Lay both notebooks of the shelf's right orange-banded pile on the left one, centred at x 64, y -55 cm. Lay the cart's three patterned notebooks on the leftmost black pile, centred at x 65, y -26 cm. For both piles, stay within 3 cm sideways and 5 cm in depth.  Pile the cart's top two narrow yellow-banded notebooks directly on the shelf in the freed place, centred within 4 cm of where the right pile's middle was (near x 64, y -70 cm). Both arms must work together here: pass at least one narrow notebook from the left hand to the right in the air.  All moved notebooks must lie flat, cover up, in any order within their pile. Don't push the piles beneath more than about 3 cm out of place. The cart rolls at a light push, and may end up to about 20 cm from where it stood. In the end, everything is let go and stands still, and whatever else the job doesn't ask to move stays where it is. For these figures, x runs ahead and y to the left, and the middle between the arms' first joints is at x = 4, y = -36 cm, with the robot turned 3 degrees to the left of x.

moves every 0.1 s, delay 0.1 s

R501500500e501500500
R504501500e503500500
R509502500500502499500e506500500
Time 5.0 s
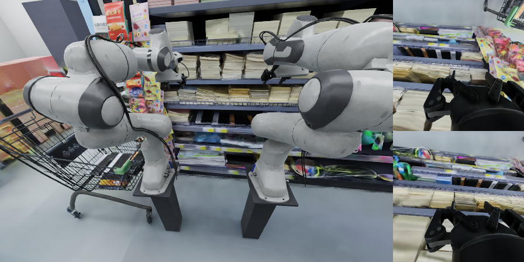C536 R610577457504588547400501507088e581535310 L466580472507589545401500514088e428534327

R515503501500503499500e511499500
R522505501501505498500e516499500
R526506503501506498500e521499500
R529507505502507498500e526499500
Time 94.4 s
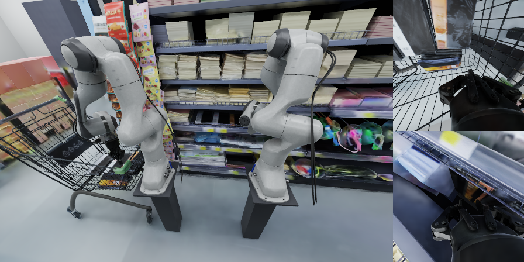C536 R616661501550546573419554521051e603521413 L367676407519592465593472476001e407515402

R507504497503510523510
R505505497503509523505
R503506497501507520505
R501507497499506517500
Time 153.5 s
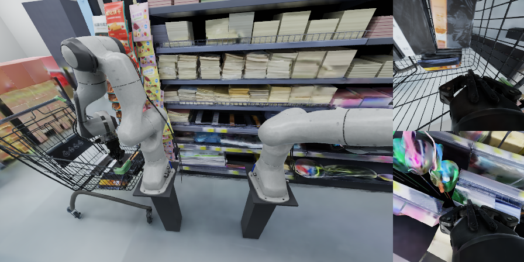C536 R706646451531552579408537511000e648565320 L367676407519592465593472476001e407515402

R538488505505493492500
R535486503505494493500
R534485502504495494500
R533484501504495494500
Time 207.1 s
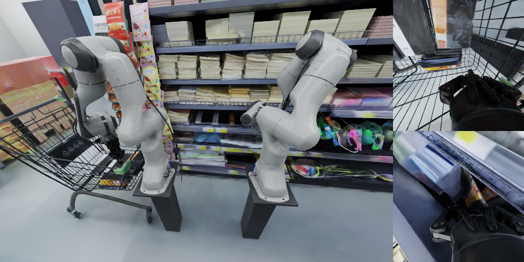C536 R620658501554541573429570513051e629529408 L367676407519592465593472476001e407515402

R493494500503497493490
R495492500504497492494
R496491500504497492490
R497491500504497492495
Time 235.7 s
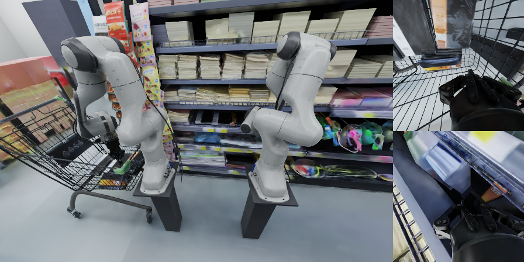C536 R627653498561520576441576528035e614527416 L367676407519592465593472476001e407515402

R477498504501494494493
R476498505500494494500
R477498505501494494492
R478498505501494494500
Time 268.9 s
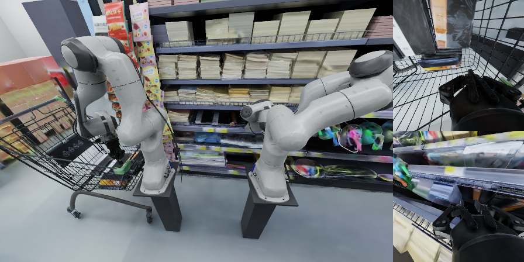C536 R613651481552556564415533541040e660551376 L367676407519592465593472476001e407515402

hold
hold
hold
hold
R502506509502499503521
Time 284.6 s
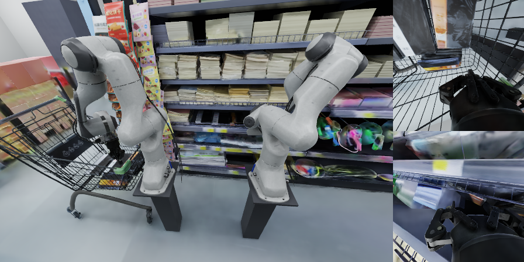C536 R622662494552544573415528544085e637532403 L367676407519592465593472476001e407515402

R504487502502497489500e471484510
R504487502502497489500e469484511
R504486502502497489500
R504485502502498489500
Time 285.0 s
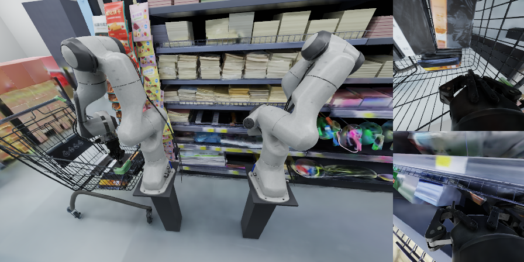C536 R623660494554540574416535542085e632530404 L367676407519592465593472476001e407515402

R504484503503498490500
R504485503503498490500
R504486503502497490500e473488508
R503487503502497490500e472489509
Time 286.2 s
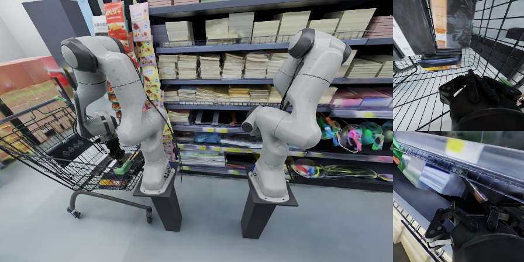C536 R623653494557527577423548541084e622526409 L367676407519592465593472476001e407515402

R500492502500498492495
R502494503500499494500e486496505
R502496503500499495500e487497504
R502496503500499496500
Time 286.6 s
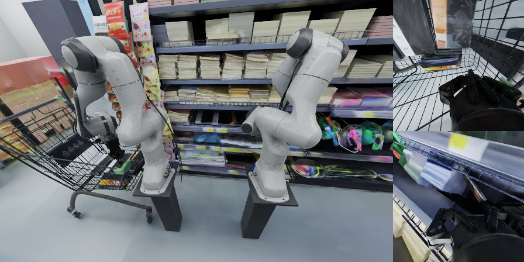C536 R623652494558525578424551540079e621525409 L367676407519592465593472476001e407515402

R502497502500499496500
R502497502500499497500
R502497502
R502497502
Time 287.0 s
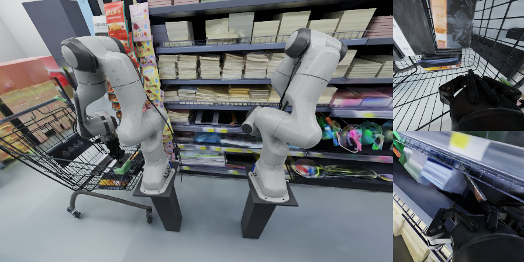C536 R623652494558524578425552540079e619525410 L367676407519592465593472476001e407515402

R502497502
R502498502
R502498502
R502498502
R502498502
R502498502
R501498502
R498497502497498491485
R494495502494496484485
R493495503491495478488
R494496503489495475500
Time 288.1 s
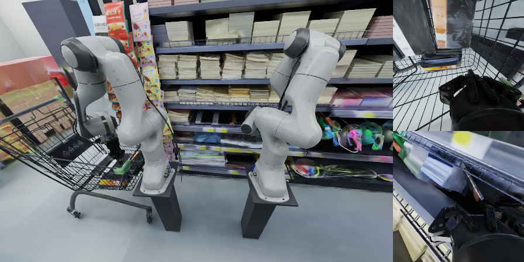C536 R621650494558521579431564534065e617525411 L367676407519592465593472476001e407515402

R494499504488495474488
R492502504487495474487
R492506504486495474478e485508519
R493509504486496475487e488510521
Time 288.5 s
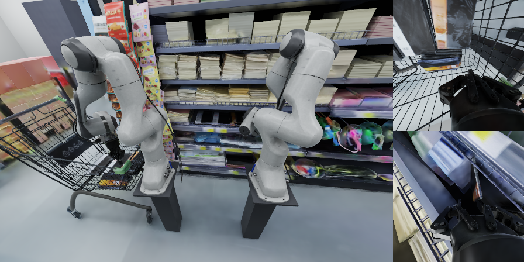C536 R620649495558516580445580524052e614526414 L367676407519592465593472476001e407515402

R494511504485496476477
R495512505484497476486
R496514504484497477484
R497515504484497477492
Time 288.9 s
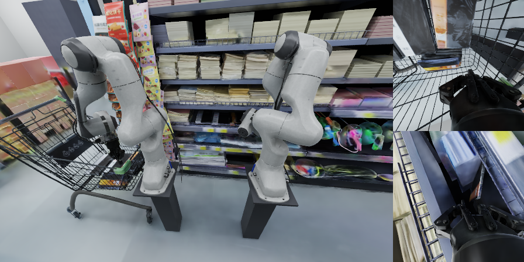C536 R618649495558514580465593509028e611526417 L367676407519592465593472476001e407515402

R498515504483497478491e505514515
R498515504483497479500e507513512
R499515503483497480495
R499515503483497481500
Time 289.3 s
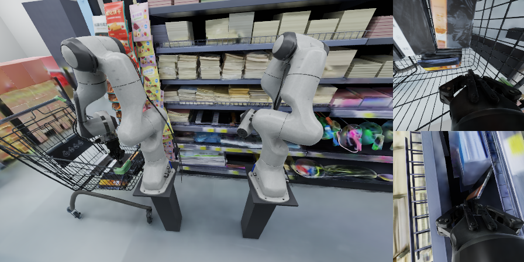C536 R617649496558513580490599491019e610527418 L367676407519592465593472476001e407515402

R500515502488498487500
R500515502492499493500e507510509
R499515502495500497500
R499515502496500499500
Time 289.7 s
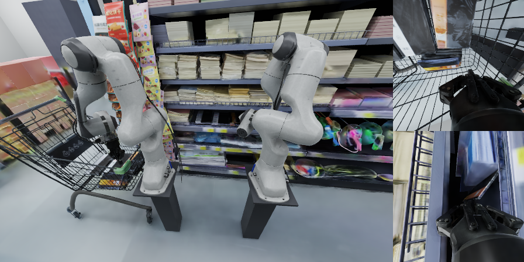C536 R617649496558513580499599485018e610527418 L367676407519592465593472476001e407515402

R499515502497500500500
R499515502497500501500
R499515502
R499515502
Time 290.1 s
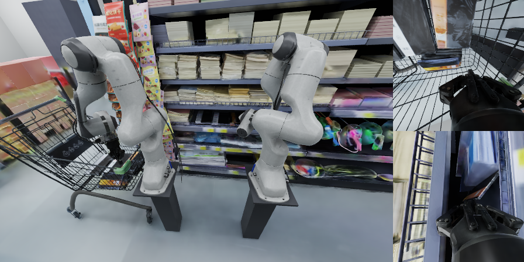C536 R617649496558513580500599484018e610527418 L367676407519592465593472476001e407515402

R499515502
R499515502
R499515502
R499515502
R499515502
R498518502494500503495
R497521501490500505495
R495524502487500507500
R494524502485500509500
R496523502485501510500
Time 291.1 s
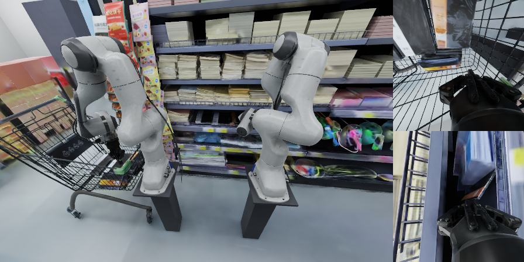C536 R615653496557521579496597477013e611526416 L367676407519592465593472476001e407515402

R498520501485501511500
R499519501485501511493
R500517501485501510493
R500515501487502510492
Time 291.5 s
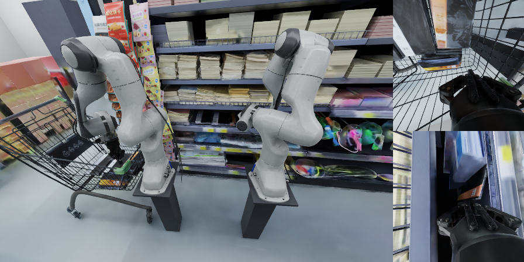C536 R614658496554537575486593465006e610523413 L367676407519592465593472476001e407515402

R500513502490502510500
R500512502491502510500
R500512503492502509500
R500510503493503510500
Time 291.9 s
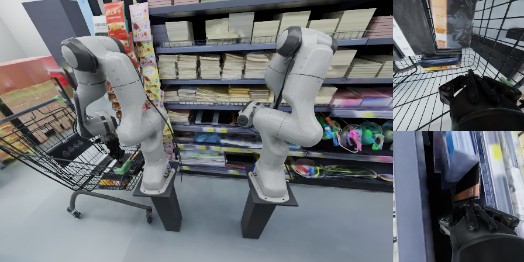C536 R613661496552548571476588458004e611522410 L367676407519592465593472476001e407515402

R499509503495503510500
R499507504496504510490
R498507504497504511496
R497504504500505511497
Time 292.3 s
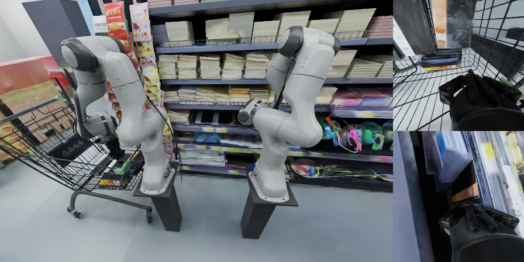C536 R613664496550556567466583456000e612522410 L367676407519592465593472476001e407515402

R495501505503506511500
R494499505505506511500
R492499506506506512500e506501499
R491499506505504509500e506502499
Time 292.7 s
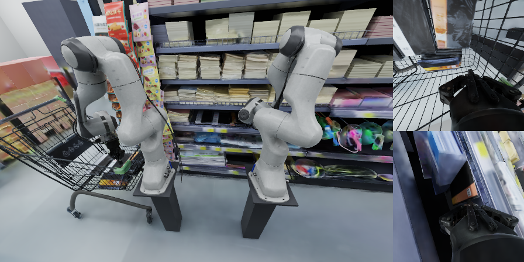C536 R615664495550557564456581462000e613522409 L367676407519592465593472476001e407515402

R485499507503500507500
R479500508502497505500
R477501508502496505500
R476501508502496504500
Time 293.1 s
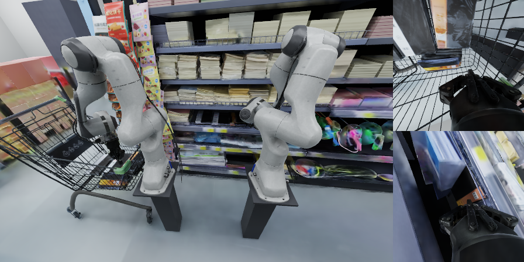C536 R617663495551557564453581465000e614522408 L367676407519592465593472476001e407515402

R477501507501496504500
R480501507501496503500
R486501506501497503500
R492501505
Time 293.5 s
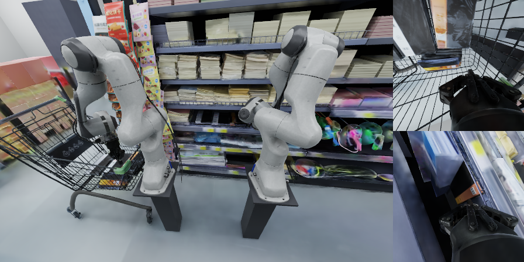C536 R612664496548558565451580465000e614522408 L367676407519592465593472476001e407515402

R496500504
R498500504
R500500502
hold
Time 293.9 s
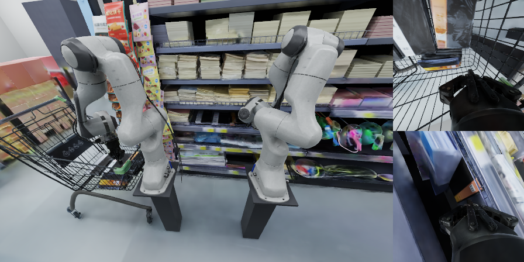C536 R610663497547558566451580465000e614522409 L367676407519592465593472476001e407515402

hold
R502501500
hold
hold
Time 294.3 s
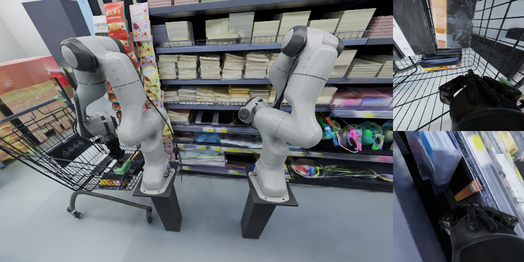C536 R611664497547558566451580465000e614522409 L367676407519592465593472476001e407515402

hold
hold
R498499501504504505500
R496498502509508510500
R495498503513510515500
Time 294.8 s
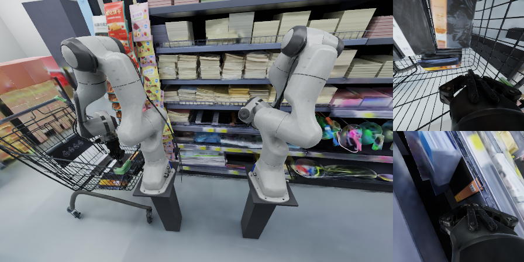C536 R611664497546558567447578468000e614522409 L367676407519592465593472476001e407515402

R494497504515512517500
R496497504515513518500
R499497504514513519500
R502497503513514519500
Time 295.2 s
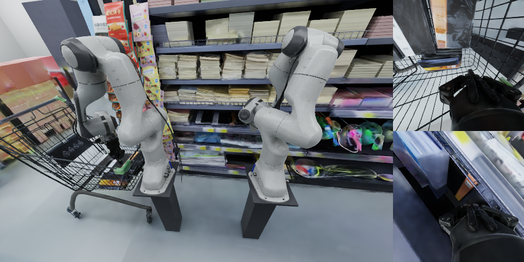C536 R608664499543558570430570486000e616523409 L367676407519592465593472476001e407515402

R504498503513514520500
R504500504512513521500
R503501504511512522500
R503503504510512523500
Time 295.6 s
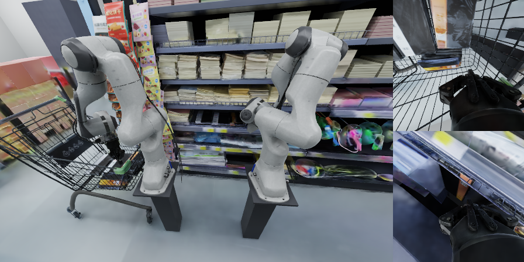C536 R609664500540557572416554504000e620525408 L367676407519592465593472476001e407515402

R503505504509512524500
R502506505507512524500
R502507505506512524500
R501505504504508517500
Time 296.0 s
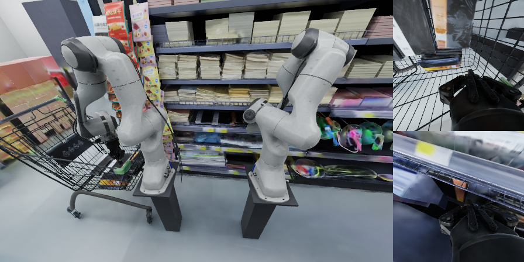C536 R610666501535560572407532518000e626527407 L367676407519592465593472476001e407515402

R500505504503507515500
R499505504502507514500
R499506504502507514500
R500506504501507514500
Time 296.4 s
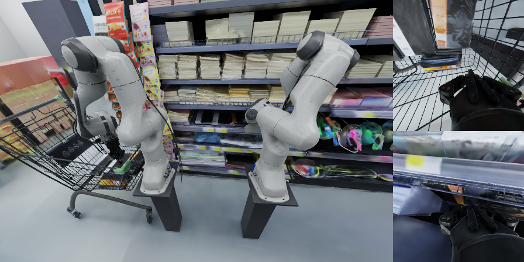C536 R610669502531563571405517527000e632531406 L367676407519592465593472476001e407515402

R500504503501505510500
R500501502501503506500
R499498502501502504500
R499496501
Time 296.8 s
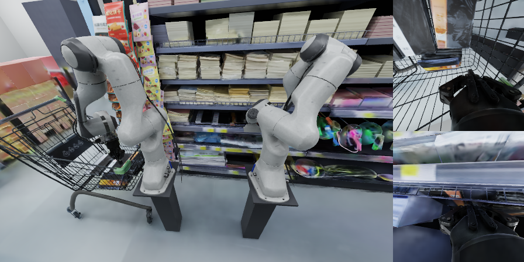C536 R610671502530565570405511530000e635533406 L367676407519592465593472476001e407515402

R499495501
R500495501
R500496500
R501498499
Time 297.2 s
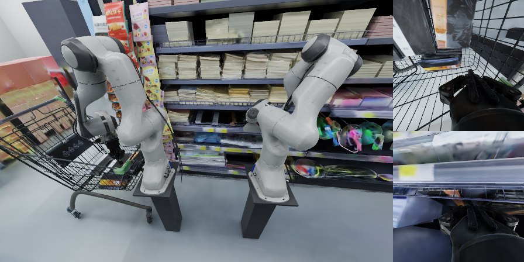C536 R610669503529564571405509531000e636533405 L367676407519592465593472476001e407515402

R500500498
R499501498
R499501498
R499501498
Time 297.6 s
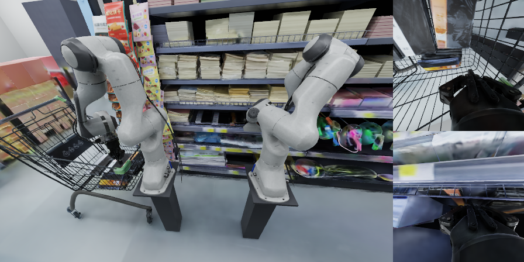C536 R610669503529564571405508531000e637534405 L367676407519592465593472476001e407515402

R500500498
hold
hold
hold
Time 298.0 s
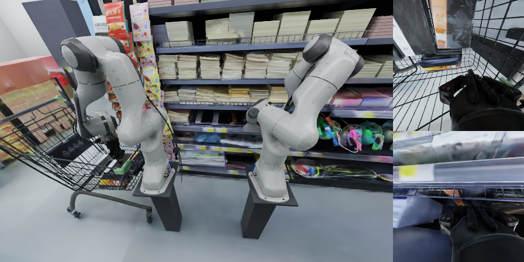C536 R610669503529565571405508531000e637534405 L367676407519592465593472476001e407515402

hold
R501501500499500500500
R501503500
R502505500497500501500
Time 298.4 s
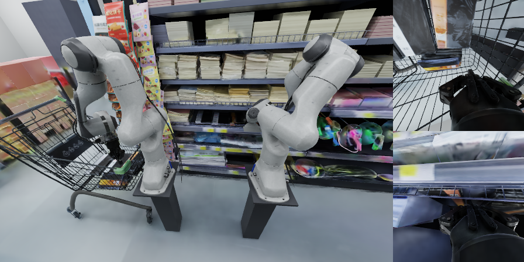C536 R610669503529565571405509530000e637534405 L367676407519592465593472476001e407515402

R502507500497501502500
R503508500497501502500
R504508501497501502500
R504509501497501501500
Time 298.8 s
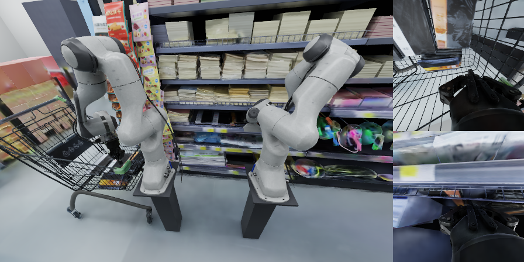C536 R610670502528566570405509530000e637534404 L367676407519592465593472476001e407515402

R504509502497501501500
R504508502497501501500
R505508503497501502500
R505507503498501502500
